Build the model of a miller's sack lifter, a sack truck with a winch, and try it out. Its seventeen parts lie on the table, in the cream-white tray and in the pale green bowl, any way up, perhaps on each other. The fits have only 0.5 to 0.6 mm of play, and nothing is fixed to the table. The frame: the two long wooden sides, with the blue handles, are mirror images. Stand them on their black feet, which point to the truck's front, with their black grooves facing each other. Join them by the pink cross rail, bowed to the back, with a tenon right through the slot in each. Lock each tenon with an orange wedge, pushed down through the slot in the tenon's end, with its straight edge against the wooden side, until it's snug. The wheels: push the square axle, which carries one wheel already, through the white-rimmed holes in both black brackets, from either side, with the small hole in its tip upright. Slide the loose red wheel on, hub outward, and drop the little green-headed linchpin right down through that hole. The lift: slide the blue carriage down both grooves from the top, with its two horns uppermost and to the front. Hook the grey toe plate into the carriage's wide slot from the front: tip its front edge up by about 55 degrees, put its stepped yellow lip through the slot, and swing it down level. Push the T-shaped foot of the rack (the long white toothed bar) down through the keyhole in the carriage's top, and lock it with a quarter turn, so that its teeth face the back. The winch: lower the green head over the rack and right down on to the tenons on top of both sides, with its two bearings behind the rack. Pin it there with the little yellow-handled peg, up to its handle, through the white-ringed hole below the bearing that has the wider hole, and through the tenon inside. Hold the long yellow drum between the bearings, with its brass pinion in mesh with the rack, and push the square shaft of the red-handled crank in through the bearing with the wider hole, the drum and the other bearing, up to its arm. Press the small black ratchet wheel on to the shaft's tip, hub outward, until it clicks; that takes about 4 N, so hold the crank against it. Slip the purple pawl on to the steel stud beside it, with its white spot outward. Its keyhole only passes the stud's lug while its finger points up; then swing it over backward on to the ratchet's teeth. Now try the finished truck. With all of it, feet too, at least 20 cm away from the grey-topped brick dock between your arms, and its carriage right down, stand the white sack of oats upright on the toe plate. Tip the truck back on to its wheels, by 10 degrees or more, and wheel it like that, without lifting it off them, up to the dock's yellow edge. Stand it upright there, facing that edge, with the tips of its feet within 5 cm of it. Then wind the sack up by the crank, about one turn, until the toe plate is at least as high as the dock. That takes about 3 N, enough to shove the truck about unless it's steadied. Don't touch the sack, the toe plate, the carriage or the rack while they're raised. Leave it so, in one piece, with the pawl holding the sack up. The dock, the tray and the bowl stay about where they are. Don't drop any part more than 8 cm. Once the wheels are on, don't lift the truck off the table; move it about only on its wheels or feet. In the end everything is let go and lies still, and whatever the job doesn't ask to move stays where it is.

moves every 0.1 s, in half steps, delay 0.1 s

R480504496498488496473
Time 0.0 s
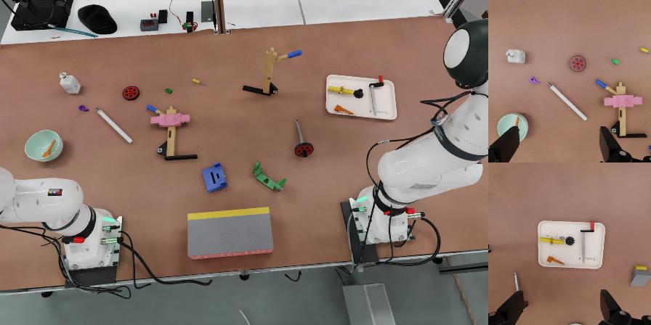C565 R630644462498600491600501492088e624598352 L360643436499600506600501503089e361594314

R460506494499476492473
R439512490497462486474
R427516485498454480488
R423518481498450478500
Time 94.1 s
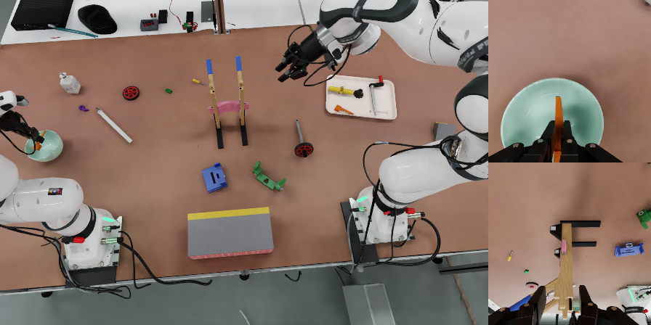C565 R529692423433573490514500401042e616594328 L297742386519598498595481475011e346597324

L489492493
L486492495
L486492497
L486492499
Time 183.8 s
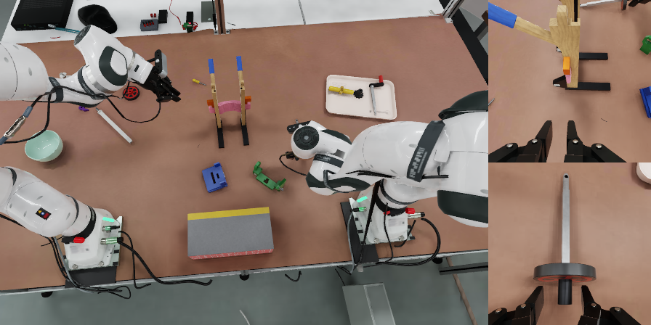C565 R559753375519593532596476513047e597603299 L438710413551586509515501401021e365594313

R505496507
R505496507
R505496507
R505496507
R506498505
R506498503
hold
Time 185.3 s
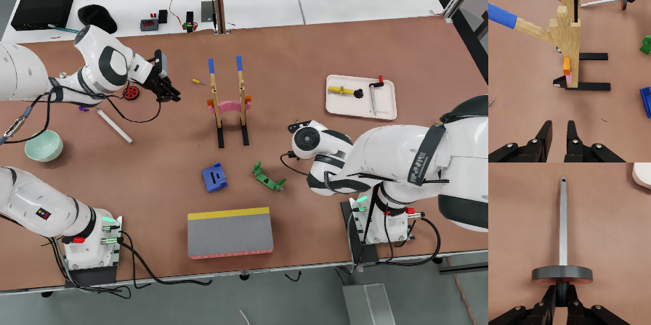C565 R560753376519592533596475512017e597604298 L438710413551586509515501401021e365594313

hold
hold
hold
hold
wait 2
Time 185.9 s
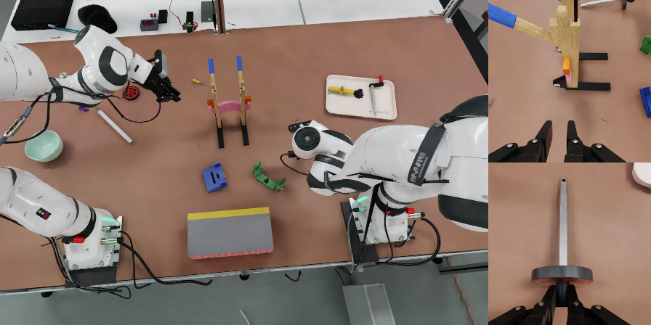C565 R559753376519592533596476512017e597604298 L438710412551586509515501401021e365594313

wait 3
R500492498
R500484498
R500466498
R502450500
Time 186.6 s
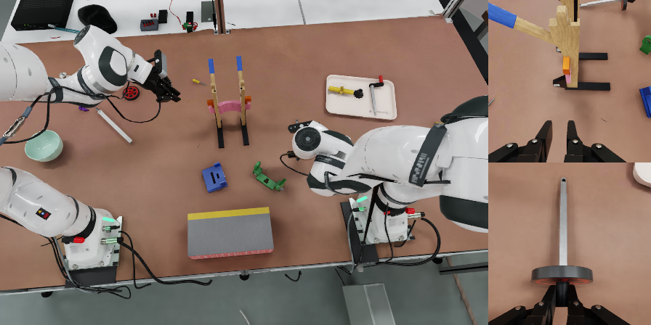C565 R559752376518593533597477511017e598604297 L438710412551586509515501401021e365594313

R504440504
R503438508500496496490
R505450512503496494490
R507464513503496494490
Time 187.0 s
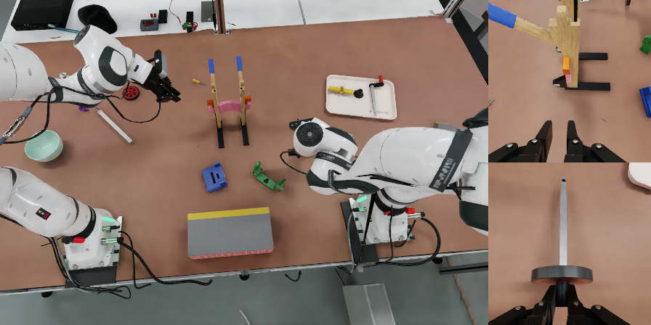C565 R558747374518593531597478511017e605603294 L438710412551586509515501401021e365594313

R507476513503496494490
R507484511500496496490
R507486509498496496490
R507486509498496496490
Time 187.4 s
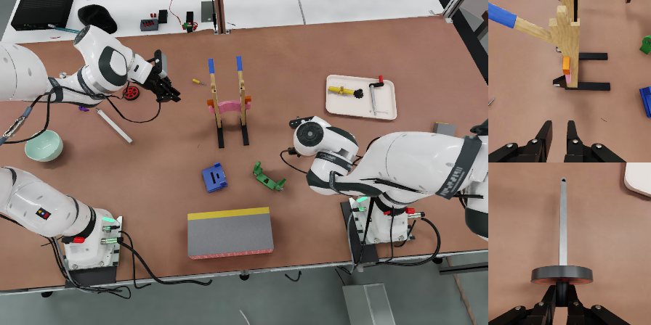C565 R558745375518593533597477511017e607604291 L438710412551586509515501401021e365594313

R505488509
R501490506
R500494502
R498496500
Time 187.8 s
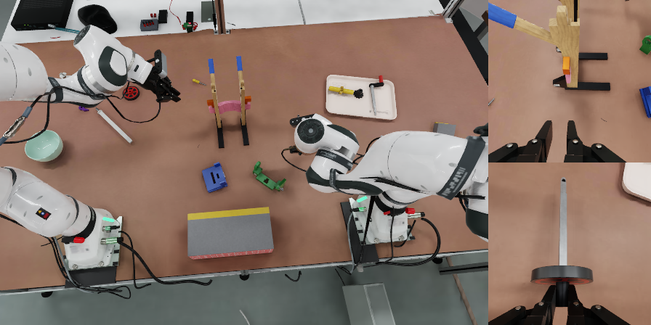C565 R560743376519593533596476512017e608604291 L438710412551586509515501401021e365594313

hold
hold
hold
hold
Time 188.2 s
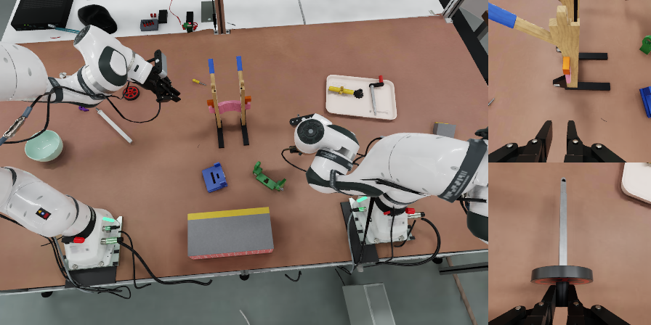C565 R560743376519592533596476512017e608604290 L438710412551586509515501401021e365594313

hold
R497482512500488500490 L502506500490494499540
R498462524502476502490 L504510500480486496540
R498440542504464504490 L506514501468478495539
R505428555505456507490 L507518507460472494525
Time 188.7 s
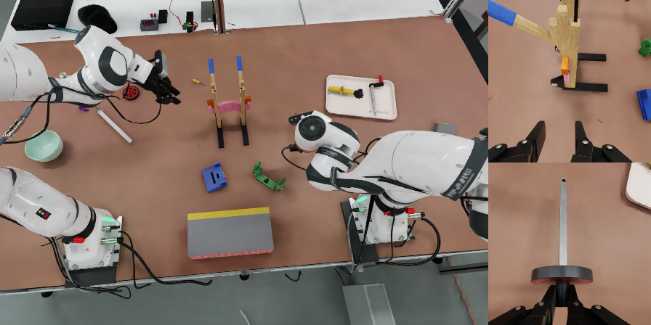C565 R558740378516593533595477519017e611604289 L439710411551586507519496402044e365594313

R512430565509450507490 L509520515456470494512
R517434574511448507490 L510524523456468494500
R521446582511448507490 L510528527456468494500
R522454586512448505490 L512530527454468494500
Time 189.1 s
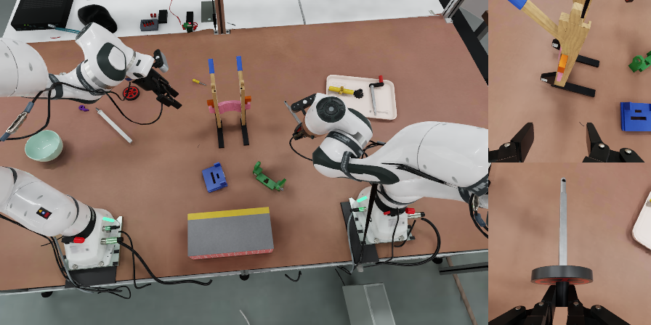C565 R557728388503593537588480542017e619603288 L439711409553585498533477409062e366595315

R522468592510448505490 L514530527455468492500
R522478594510446503490 L516528528455466490500
R516496594508446503490 L518526528455466490500
R510514591504446504490 L520526528455466490500
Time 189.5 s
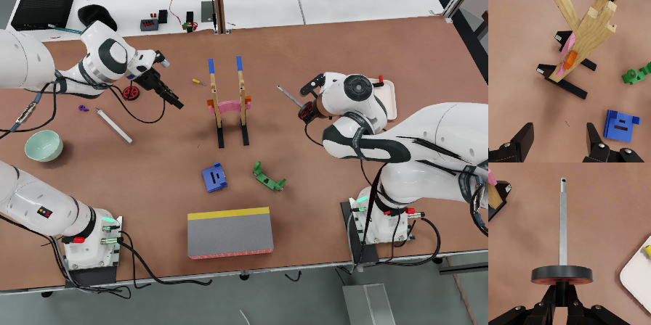C565 R561718403489590542574479564017e624601293 L440714408556582488546457422062e368596321

R502536591500446504490 L520524528455464490500
R496550594500446504490 L520526528455464490500
R487564599500448502490 L518526526455464490500
R485576603502448500490 L518526526455466488500
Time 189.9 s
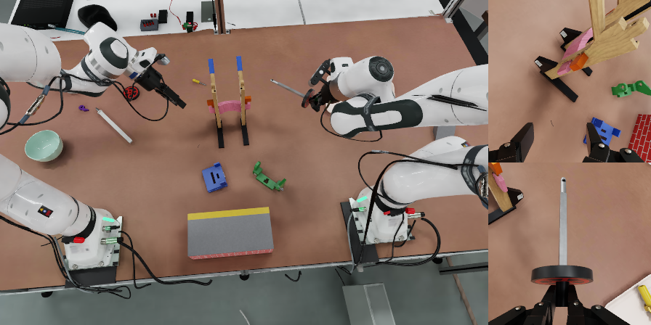C565 R563717415474588539554480582017e630596310 L441717408561577481557441442062e370598327

R481590603504448500490e497506735 L518526528457466488500
R481600603508444499490e505528737 L518526528457464488500
R479614601510440499490e516548742 L516526528455464490500
R481630601514432499490e526570751 L516526528455464490500
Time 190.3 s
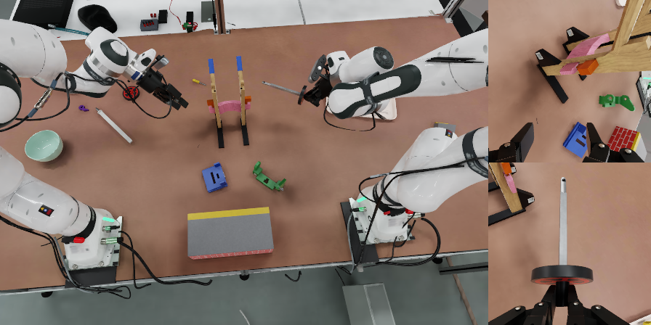C565 R559722423463587532539484591017e635595333 L442720408567570476562429466062e371600333

R479654597516424497490e531592762 L516524528455466490500
R478676588518416498490e534614768 L515526529457464488500
R473694572516410497490e536632766 L515526529457464488500
R467710553514406499490e539648764 L515526529457464490500
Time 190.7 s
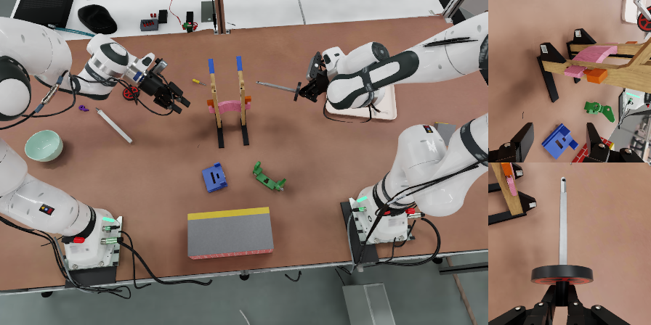C565 R556726431456585529526481595017e639599348 L444722408573563473563423493062e372602338

R455708532512416499490e516644744 L516526528455464490500
R442700515508430499490e492636722 L516526528455464490500
R447674505506444499490e480616681 L513526529457464488500
R455634506508460499490e474592634 L513528529457464488500
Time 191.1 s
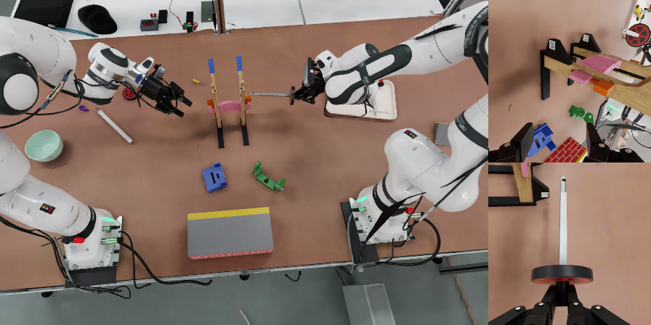C565 R552740434451585519501479598017e643608367 L445724408579555473560423521062e373604342

R466574519510478503490e479560582 L511528529457464490500
R478510540514494505490 L512528527455464490500
R500500500500500500490 L500500500500500500500
R500500500500500500490 L500500500500500500500
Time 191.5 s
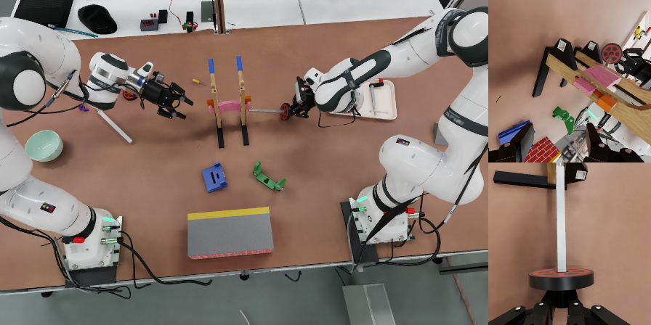C565 R547756428449586508488483598017e640618382 L447727409585547475553428544062e373606345

R500498498 L500496502
R502494502
R501490506 L498504500
R503488508 L498506500
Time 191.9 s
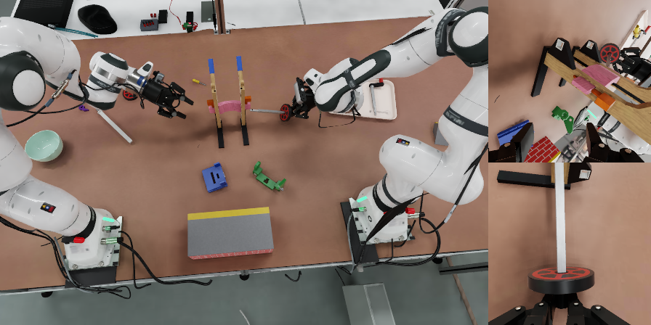C565 R547757427449586506486485598017e640618382 L447726409585547475553427543062e373606345

R503486510 L498506500
R503484510 L498506500
R505482510 L498504502
R505480510 L498504502
R505478512 L498504502
R507476513 L498504502
R509474515506504501490 L498504502
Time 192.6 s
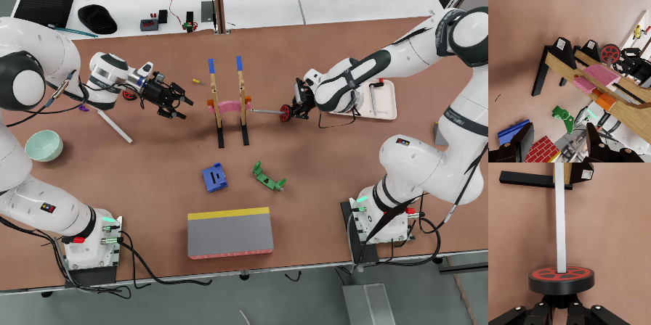C565 R547757426449586505486486598017e640618382 L447726408585547475553427543062e373606345

R509474517506504501490 L498504502
R509474517506504501490 L500502502
R508474519506504501490
R508474519508504501490
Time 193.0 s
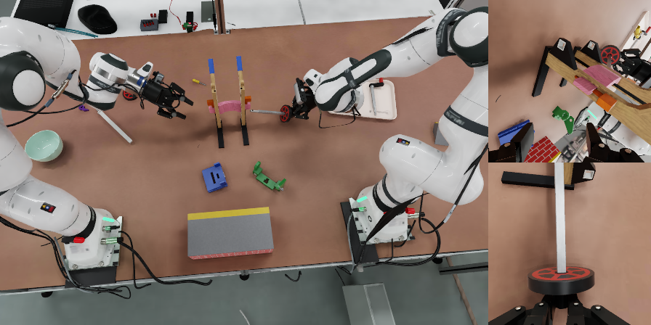C565 R547757426449586504485487598017e641618382 L447726409585548476553427543062e373606345

R506474521508506501490
R506474521508506501490
R506474521508506501490
R518466524508506501490
R528458525508504501490
R538450527508504501490
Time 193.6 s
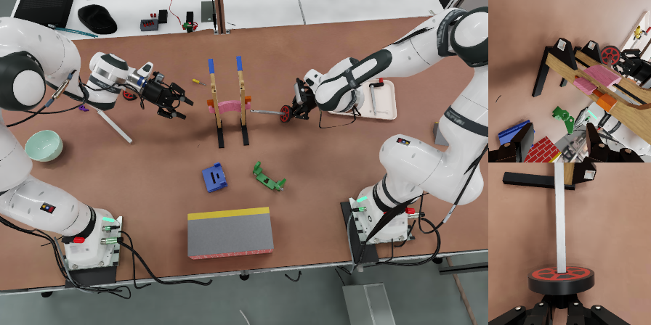C565 R547757425449586504486487598017e642618381 L447726409584548476554428543062e373606345

R545448530508504501490
R543452532509502491490
R539458534510502483490
R531464535513502471490
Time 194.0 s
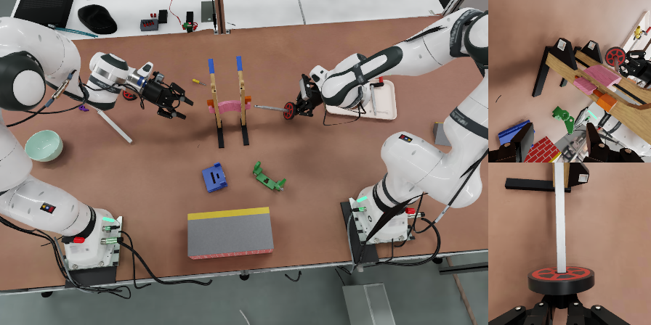C565 R551753426447585503488489599017e646616378 L447726409584548476554428543062e373606345

R526466543514504461490
R522464550514506453490
R521462558515508449490
R518454564517508449490
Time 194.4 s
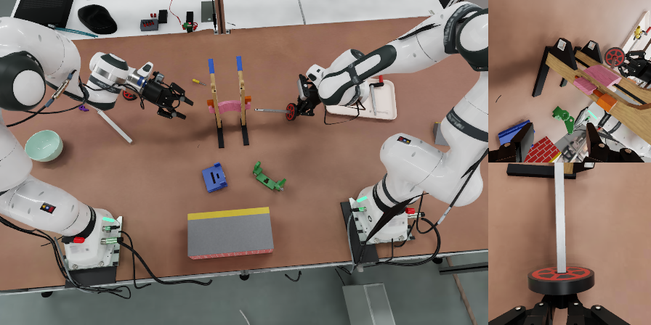C565 R553754426459591501485493599017e636611374 L447726409584548476554428543062e373606345

R516446568518508451490
R516444570520506454490e425466443
R514444570520506458490e455480460
R514450564517506471490
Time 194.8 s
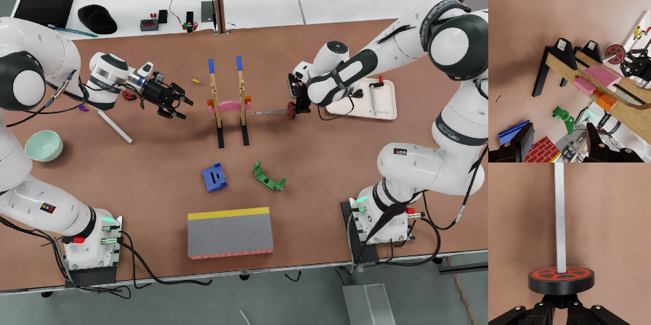C565 R554753428482598502484495599017e620605368 L447726409584548476554428543062e373606345

R514454564516506473490
R512456565517506471490
R505458559516506475490e494498495
R497456558516504477490
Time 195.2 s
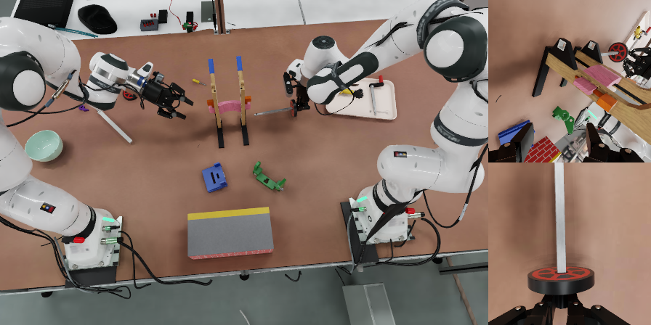C565 R557752431497600503485497599017e617605367 L447726409584548476554428543062e373606345

R493460560516504477490
R489464555513504485490
R481468551513504493490
R482472547512502499490
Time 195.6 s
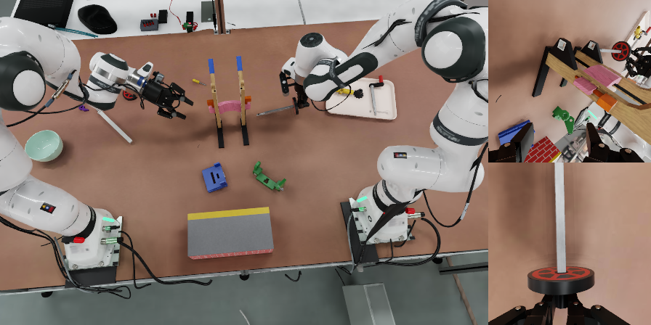C565 R559750433508600504485497599017e616605368 L447726409584548476554428543062e373606345

R486474545514502499490
R486474545514502499490
R486472545514502499490e508502503
R487474537512502501490
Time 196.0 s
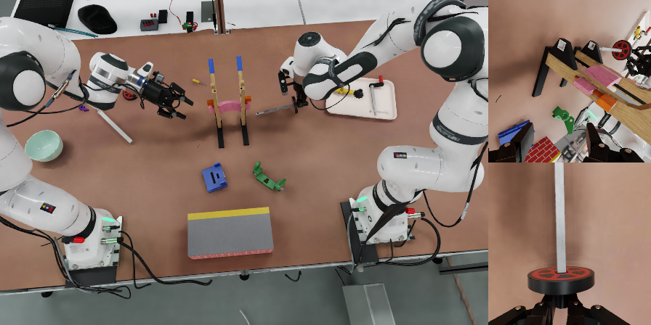C565 R558749435509599506485495599017e616606369 L447726409584548476554428543062e373606345

R492482523506502501490
R499492512
R504500504
R502504500
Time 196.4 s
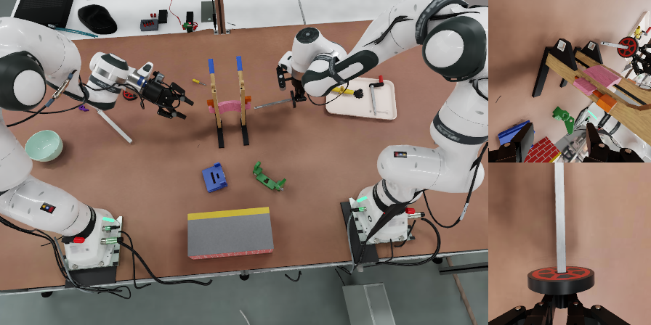C565 R557746439509599510486491599017e617606369 L447726409584548476554428543062e373606345

R500504496
hold
hold
hold
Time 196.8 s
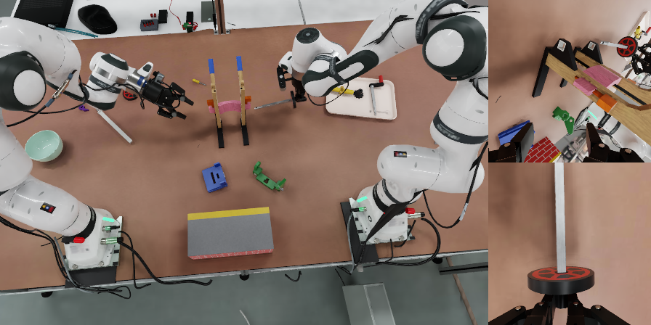C565 R557747439509599509486492599017e617606369 L447726409584548476554428543062e373606345

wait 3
R502504502
R504508504
R504514504
R503518506e528518529
R503522506e535522537
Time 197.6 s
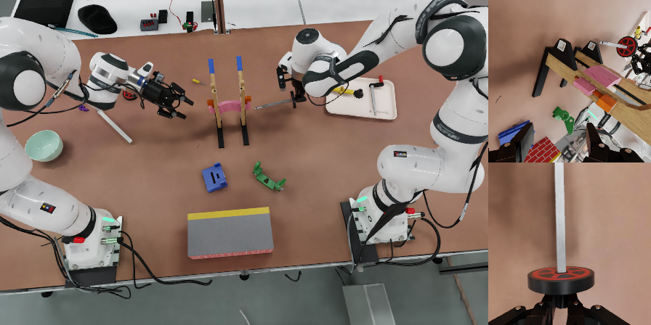C565 R557747439510599510486491599017e618607370 L447726409584548476554428543062e373606345

R499522506
R495524508497500506490
R493524505e535528539
R492518501e527522531
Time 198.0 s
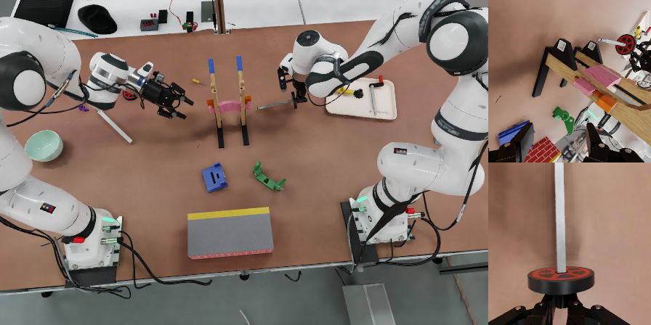C565 R558750440510599511486491599017e622609374 L447726409584548476554428543062e373606345

R490512497
R492508497
R494506495
R495506493
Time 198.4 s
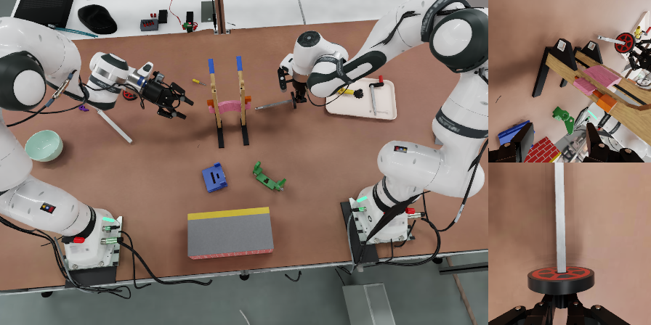C565 R558751441508599511486491599017e625611377 L447726409584548476554428543062e373606345

R497504494
R498504496
R500504498
hold
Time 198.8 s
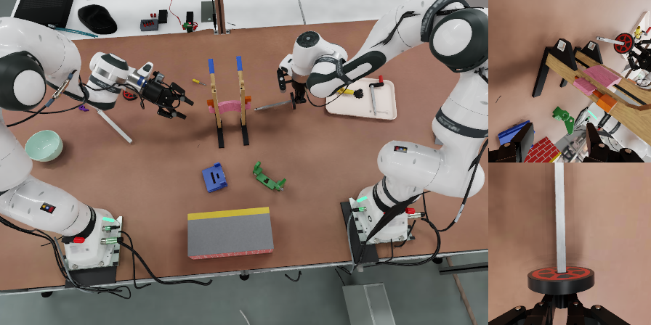C565 R557751440508599510486491599017e625611377 L447726409584548476554428543062e373606345

hold
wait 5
Re521512512
Re527514516
hold
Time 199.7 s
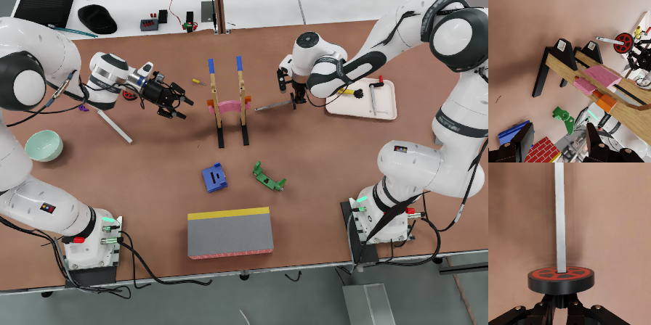C565 R558751440509599511486491599017e625612378 L447726409584548476554428543062e373606345

R496504498
R496504498
R496502496e513510509
R496498496e510506505
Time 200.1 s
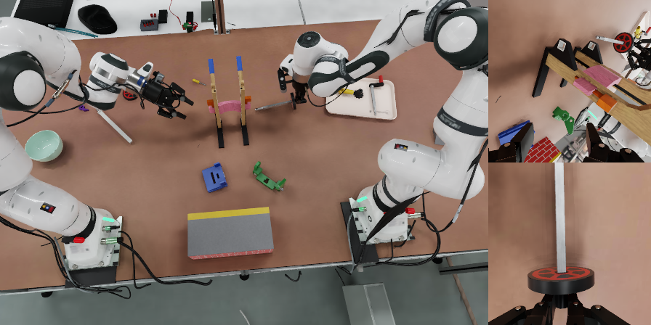C565 R557752440508599510486492599017e628614379 L447726409584548476554428543062e373606345

R498496498
hold
hold
hold
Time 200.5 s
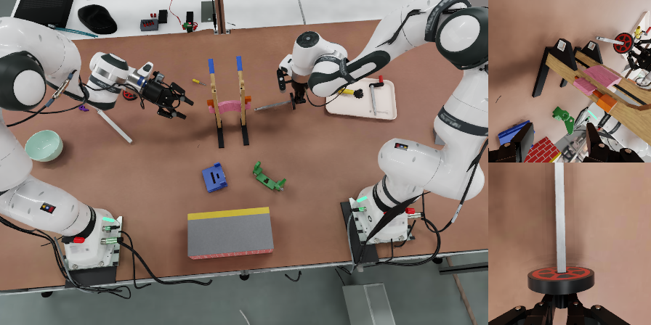C565 R557752440508599510486491599017e629614380 L447726409584548476554428543062e373606345

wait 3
R500506498498500500490
R500510498496500500490
R500514498494500499490
R498516502494500499490e520526526
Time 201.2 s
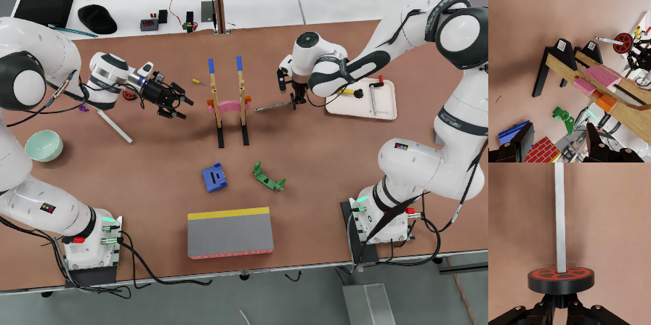C565 R557752440509599509486492599017e630615380 L447726409584548476554428543062e373606345

R498512504e518524524
R496510504
R496506502
R496504500
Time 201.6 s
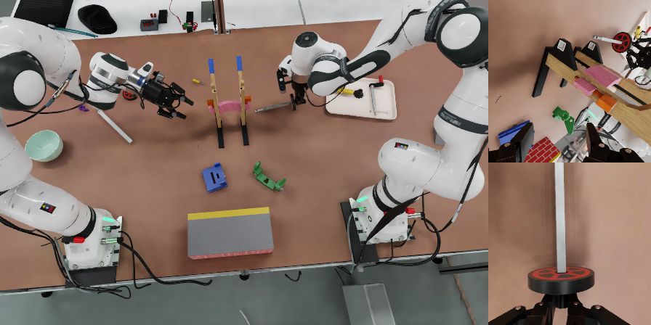C565 R557754440509599507486494599017e632617383 L447726409584548476554428543062e373606345

hold
R498502496
R498502498
hold
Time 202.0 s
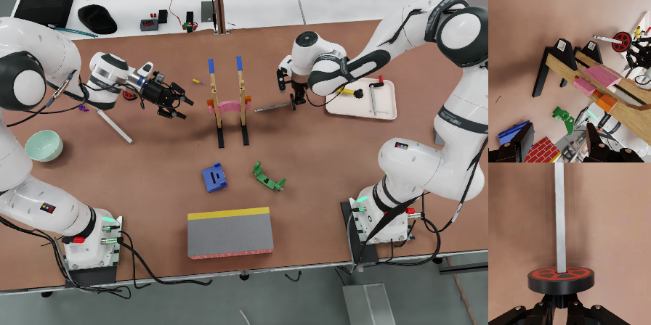C565 R557754440509599507486494599017e632618383 L447726409584548476554428543062e373606345

hold
R498502498500500500519
R498502498500500500519
R498502498500500500519
R500502498500500500512
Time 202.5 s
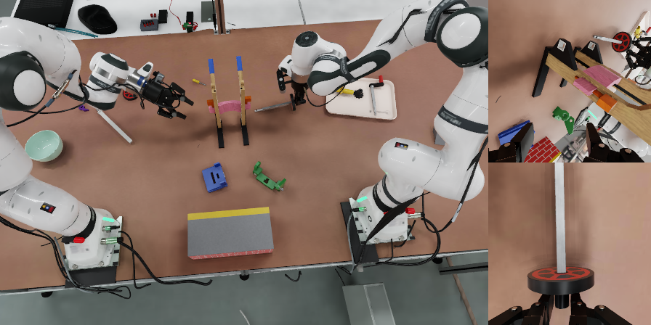C565 R557754440509599507486494599029e632618383 L447726409584548476554428543062e373606345

hold
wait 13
R504478500
R506456501
R508430501
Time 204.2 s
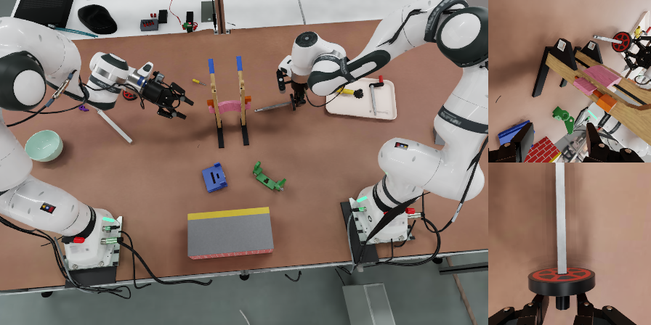C565 R557754440508599507486494599036e633617383 L447726409584548476554428543062e373606345

R516410501
R524400500e518448435
R528398497e514446431
R529408491
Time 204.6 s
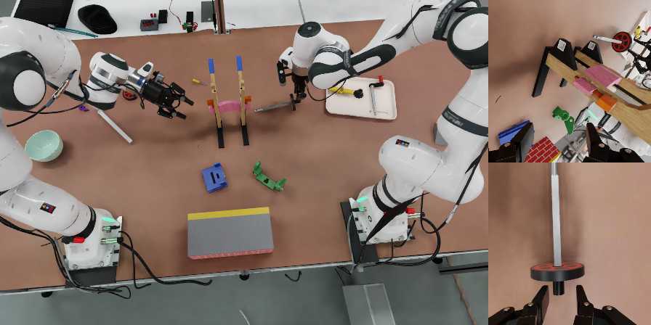C565 R556743442507599508487493599036e635614379 L447726409584548476554428543062e373606345

R527418486
R524446484496498496500
R522470482496496496500
R518486482496496496500
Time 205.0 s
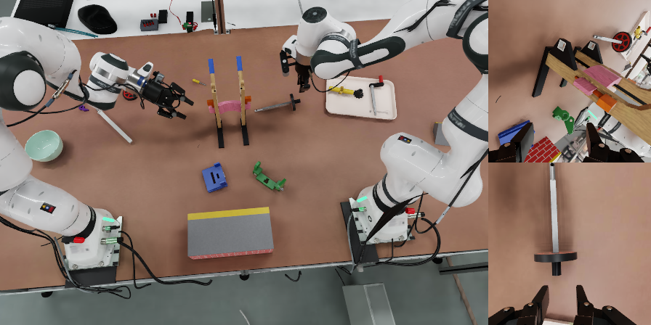C565 R558733443507599508488492599036e637610374 L447726409584548476554428543062e373606345

R516494481496496496500
R514494483496498498500
R513492485
R513490489
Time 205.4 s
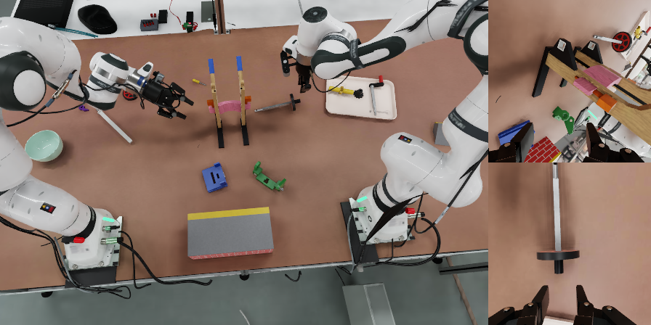C565 R558732442507599507487494599036e637610372 L447726409584548476554428543062e373606345

R511492493
R506494497
hold
hold
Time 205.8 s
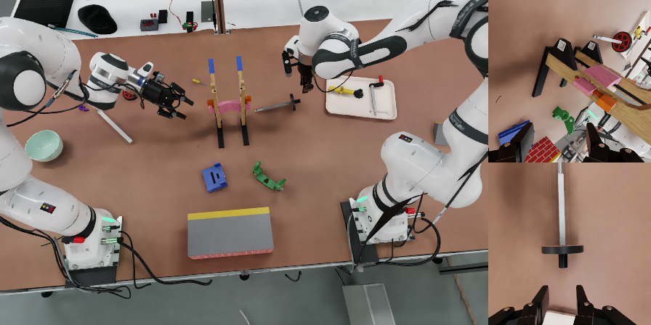C565 R560731440509599507487494599036e636608370 L447726409584548476554428543062e373606345

R494502501
R494502501
R494502501
R494502501
R494502501
R494502501
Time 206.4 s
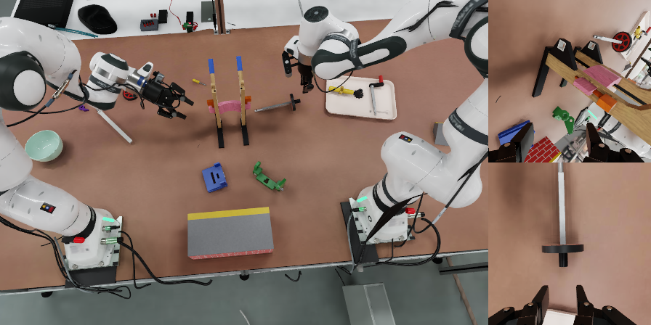C565 R560731440509599507486494599036e636607369 L447726409584548476554428543062e373606345

R496504502
R496504502
R498504500
R498504500
R498504500
R498504500
R496504500
R496504500
R496502500
R496502500
hold
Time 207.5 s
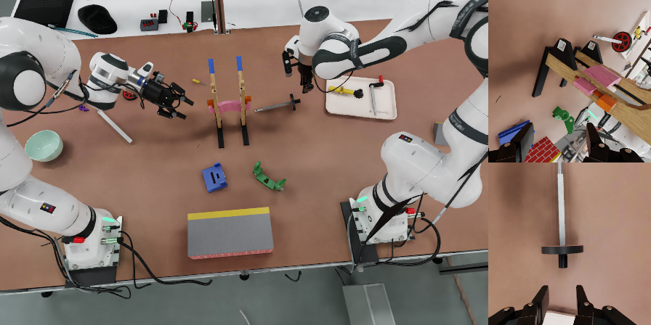C565 R560731440508599507487494599036e636607370 L447726409584548476554428543062e373606345

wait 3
R500498504
R500494504e498500500
R499486508e500498496
R501474510502500502500e503492486
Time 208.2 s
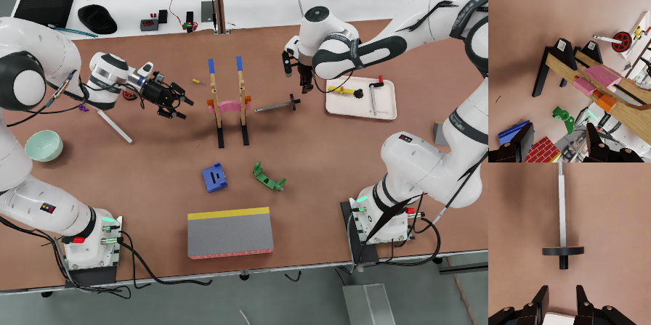C565 R560731440508599507487494599036e637608370 L447726409584548476554428543062e373606345

R501458514502500504500e506486476
R505442514503500508500e509480463
R509426517505500509500e511472449
R515416517507502509500e506466436
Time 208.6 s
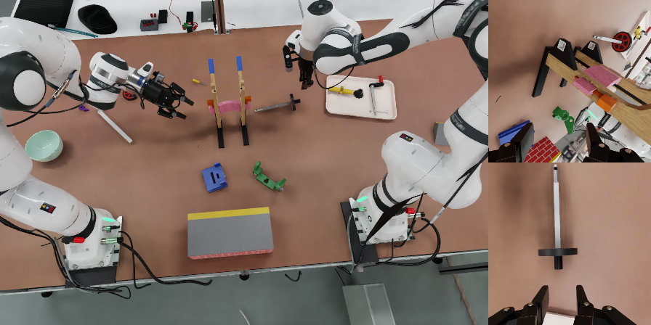C565 R558726443504600507487493599036e638607368 L447726409584548476554428543062e373606345

R521412516507502507500e495460425
R525412514510502503500e481456416
R527418512510500499500e466452411
R527428508512500497500e448450407
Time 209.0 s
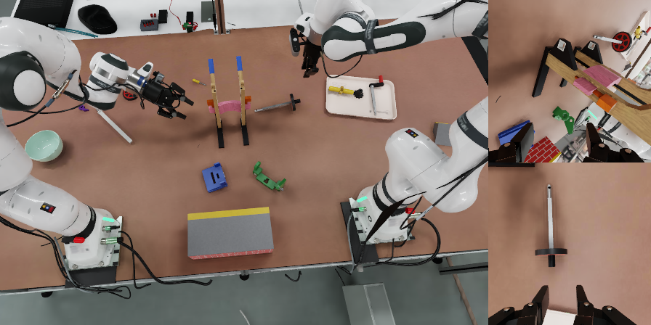C565 R559712446493599509489490599036e643604361 L447726409584548476554428543062e373606345

R528442506510500495500e434452408
R528460502509500491500e419454412
R528486499507498489500e407460421
R524510496503498486500e397466435
